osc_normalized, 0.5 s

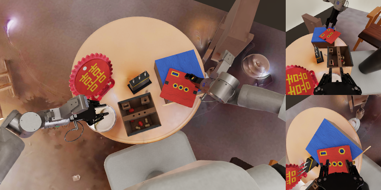R 353 -270 161, 40 6 -91, -75 -54 -37, 52. L 342 100 270, -5 -82 -58, -100 6 0, 23. Camera 141 28 1176, 22 -8 -97, -35 -94 0

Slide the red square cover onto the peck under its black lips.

[-0.289, -0.009, -0.009, 0.143, -0.460, -0.254, 0.32, 0.000, 0.000, 0.000, 0.000, 0.000, 0.000, 0.32]
